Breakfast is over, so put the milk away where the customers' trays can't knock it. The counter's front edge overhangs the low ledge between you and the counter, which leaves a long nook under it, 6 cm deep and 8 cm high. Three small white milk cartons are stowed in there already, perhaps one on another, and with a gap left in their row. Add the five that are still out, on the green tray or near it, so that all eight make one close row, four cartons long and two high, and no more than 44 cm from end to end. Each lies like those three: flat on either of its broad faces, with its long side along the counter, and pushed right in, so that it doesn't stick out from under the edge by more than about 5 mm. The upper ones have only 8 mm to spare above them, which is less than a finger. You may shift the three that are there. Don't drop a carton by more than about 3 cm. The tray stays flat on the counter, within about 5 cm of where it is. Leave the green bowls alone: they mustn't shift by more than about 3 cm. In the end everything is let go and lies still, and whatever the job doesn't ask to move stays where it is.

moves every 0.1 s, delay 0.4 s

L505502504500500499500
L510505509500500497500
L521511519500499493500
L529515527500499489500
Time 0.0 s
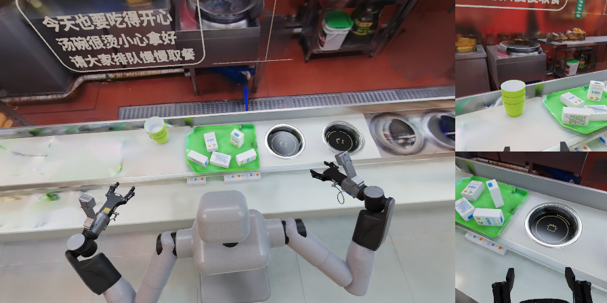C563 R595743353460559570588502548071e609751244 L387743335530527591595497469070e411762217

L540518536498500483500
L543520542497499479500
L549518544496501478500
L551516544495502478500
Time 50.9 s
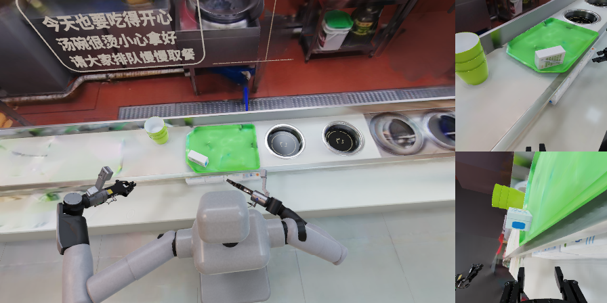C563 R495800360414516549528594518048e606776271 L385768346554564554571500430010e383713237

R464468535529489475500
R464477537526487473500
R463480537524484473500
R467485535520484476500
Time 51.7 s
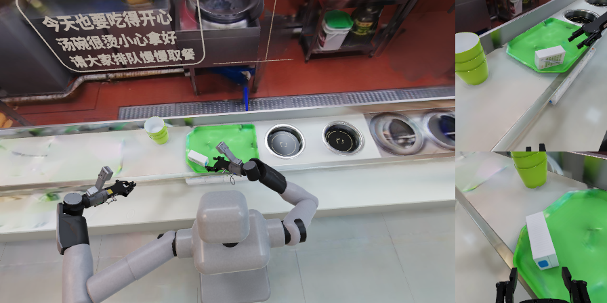C563 R471782379427556539557518580062e587778324 L385768346554564554571500430010e383713237

R499499505
hold
hold
hold
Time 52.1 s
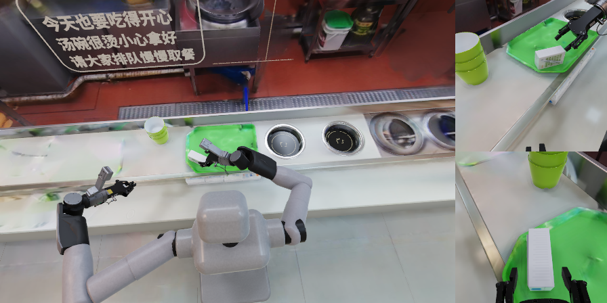C563 R463781385432564536546499589062e580766340 L385768346554564554571500430010e383713237

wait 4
R496504502
R492508504501499501500
R486514506e496492506
R484518508e492491509
R486515508
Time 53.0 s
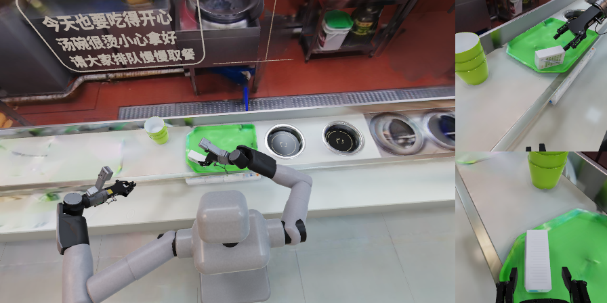C563 R462781386432564536546498589062e580764341 L385768346554564554571500430010e383713237

R488512506
R492507504
R495505502
R497502501500500500462
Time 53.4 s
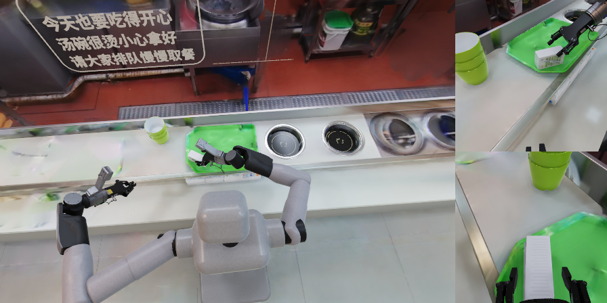C563 R457786389431563536545498589062e578762343 L385768346554564554571500430010e383713237

R498501500500500500462e501494503
R499500500500500500474e502494502
R501500501500500500489
R501500501500500500490
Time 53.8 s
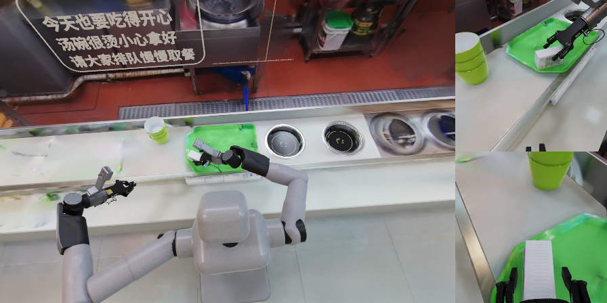C563 R454789391432563536545497589056e575762344 L385768346554564554571500430010e383713237

R501500501500500500490
hold
hold
hold
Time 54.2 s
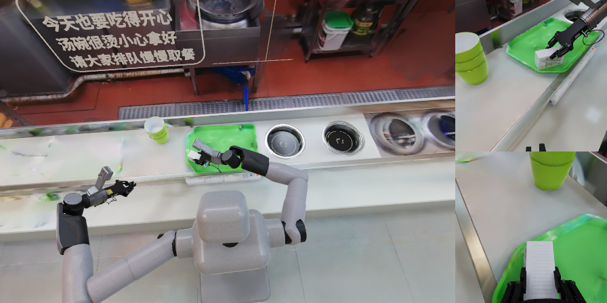C563 R453789390431563536544498590035e575761345 L385768346554564554571500430010e383713237

hold
R501493500
R501486500
R505472498508499502490
R509462495514498505490
R524460486522495508490
R538462480528493509490
R551479471530492507490
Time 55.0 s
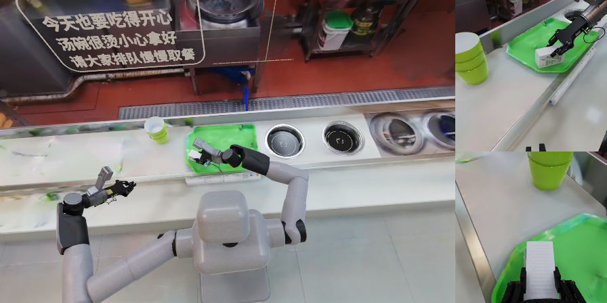C563 R454788391432564535545498589035e575760345 L385768346554564554571500430010e383713237

R556489468531492506490
R558504464528493503490e559482427
R558512463527493501490e546476428
R555522462524494498490
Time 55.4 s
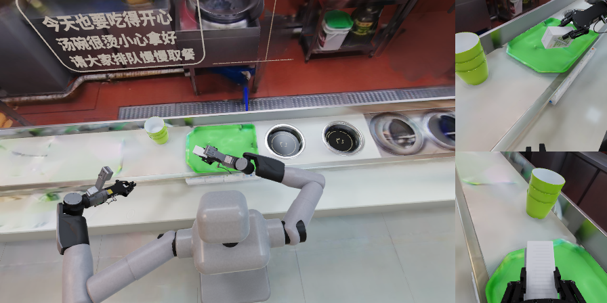C563 R466770386422538549540470587035e595756335 L385768346554564554571500430010e383713237

R553527464522496496490
R549530463521497495490
R547535465520499493490
R544540466519501491490
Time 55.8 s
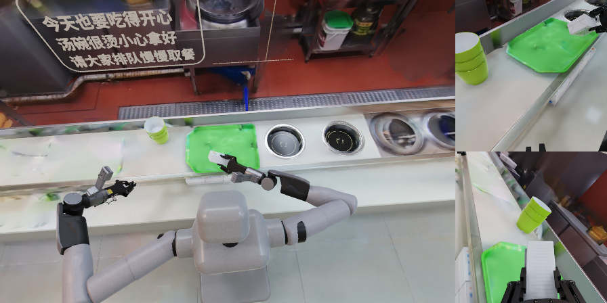C563 R488768374414509550534436569035e617747310 L385768346554564554571500430010e383713237

R541542466518502491490
R538547468517504489490
R536550470516505488490
R530551480514506488490
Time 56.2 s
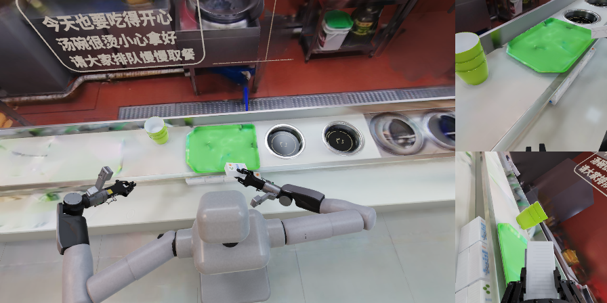C563 R508779360412498548525413543035e623736295 L385768346554564554571500430010e383713237

R525553489513507488490
R515543505510506491490
R507536518507504494490
R501520521505503498490e495525500
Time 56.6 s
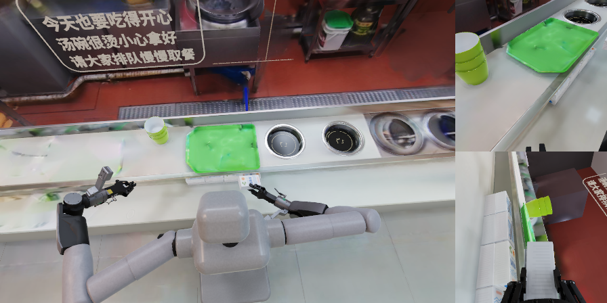C563 R524797348415498552512402515035e624735293 L385768346554564554571500430010e383713237

R499509518503501500490e496517497
R499505506
R499502501
R498498499
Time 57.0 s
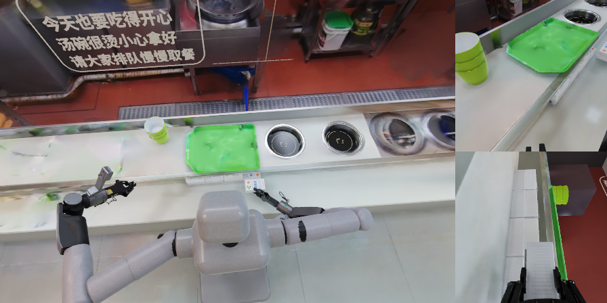C563 R530814352419500558500400501035e622744296 L385768346554564554571500430010e383713237

R498498500
R498498499
R498498499
R498498499
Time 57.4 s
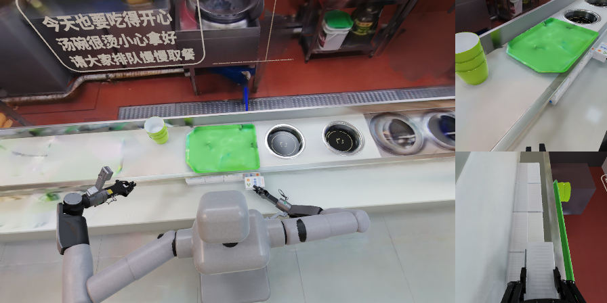C563 R530816355419500559500400499035e621748295 L385768346554564554571500430010e383713237

R498498500
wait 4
R500501502500500499490
R499501504500499499490
R500500507
R501500510
R501501511
R501501510
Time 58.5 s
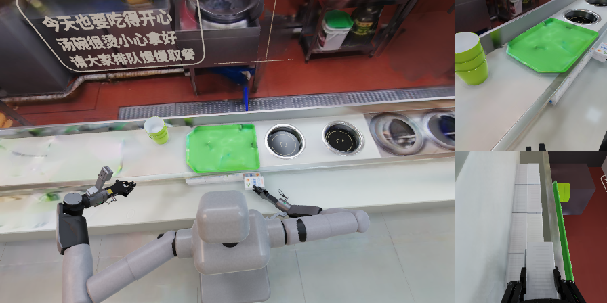C563 R529816355419500559500400500035e621748295 L385768346554564554571500430010e383713237

R501501511
R501501513
R500500516
R500500518
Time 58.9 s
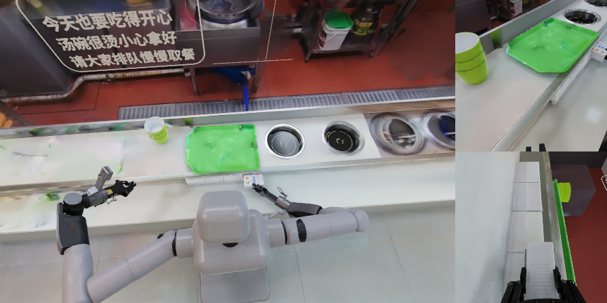C563 R529816358419500558500400499035e621749296 L385768346554564554571500430010e383713237

R501501518
R501501516
R501502512
R501502509
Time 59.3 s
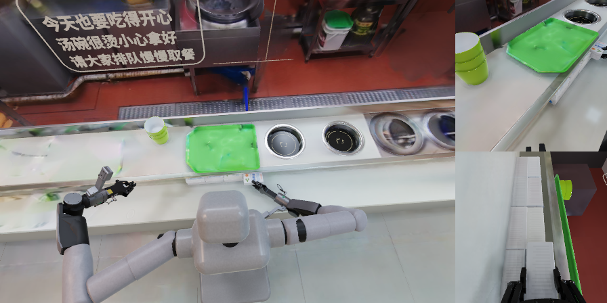C563 R528816362418500558500400500035e620750297 L385768346554564554571500430010e383713237

R501502506
R501501503
R502501502
R502501502
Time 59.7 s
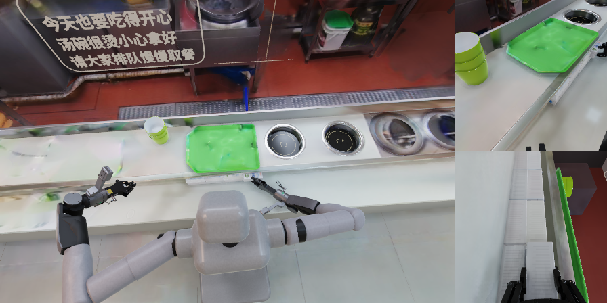C563 R528816368418499558500400499035e619752298 L385768346554564554571500430010e383713237

R501501502
hold
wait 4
R500500500499500499519
R500500500500500500519
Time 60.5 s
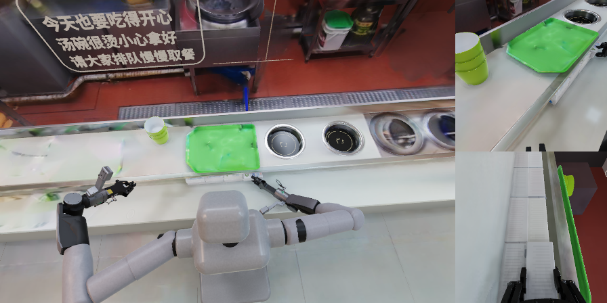C563 R528817369419500558500400499035e619753299 L385768346554564554571500430010e383713237

R500499499500500500515
hold
hold
hold
hold
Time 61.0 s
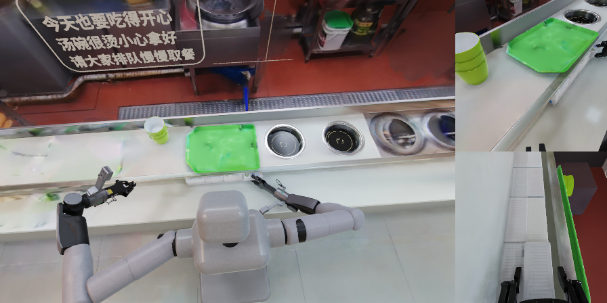C563 R528816369419500558500400499052e619753299 L385768346554564554571500430010e383713237

R501501494
R501501489
R500501485
R500500485
R500500490500500500460
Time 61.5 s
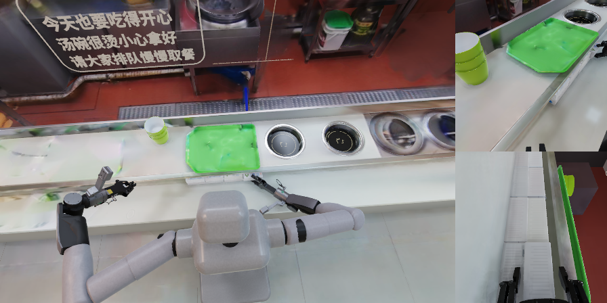C563 R528816369419500558500400500053e619752299 L385768346554564554571500430010e383713237

R499501496500500500460
R499500498500499500469
R499500499500499500488
hold
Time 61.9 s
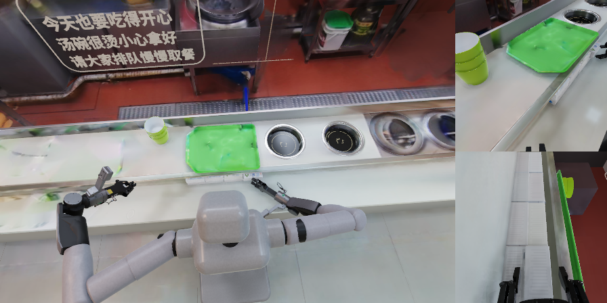C563 R529816365419500559499400499048e620751297 L385768346554564554571500430010e383713237

hold
hold
hold
R500501505
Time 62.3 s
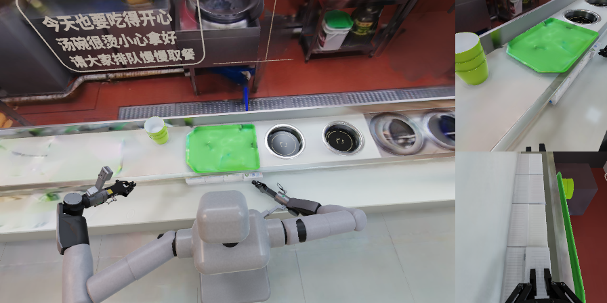C563 R529816364419500558499400499011e620751297 L385768346554564554571500430010e383713237

R499501511
R499501516
R499500518
R500499514
R500498510
R500499505
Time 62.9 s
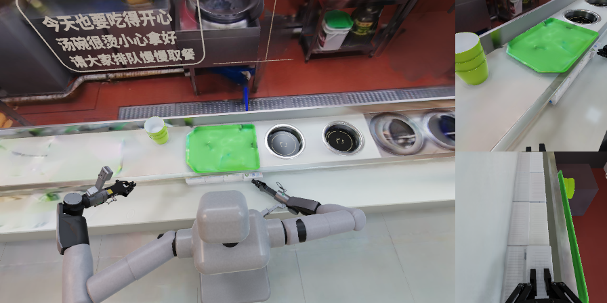C563 R528817366418501558499400500010e620752298 L385768346554564554571500430010e383713237

R500499504
R501499500
R501499497
R501499495
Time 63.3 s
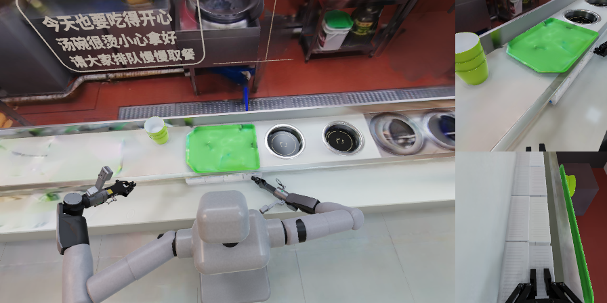C563 R528817370418501558499400500010e619753299 L385768346554564554571500430010e383713237

R500500492
R500500494
R500500497
hold
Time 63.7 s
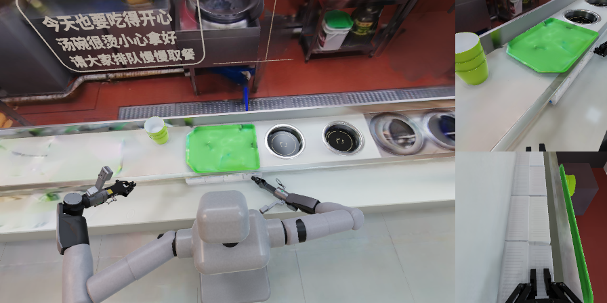C563 R528817370418500558499400499010e619753299 L385768346554564554571500430010e383713237

hold
hold
hold
hold
